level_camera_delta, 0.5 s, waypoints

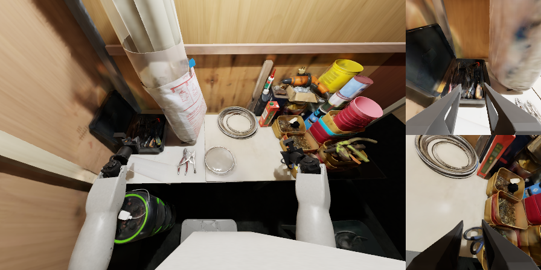R 489 689 351, 6 69 72, 90 -36 26, 36. L -384 604 386, -3 31 95, 100 0 3, 44. Base. Head 0 56. Camera 872, 0 83 56, 100 0 0

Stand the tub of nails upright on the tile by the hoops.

R556495525497520514499 L500500500500500500501 B500500500 E500500
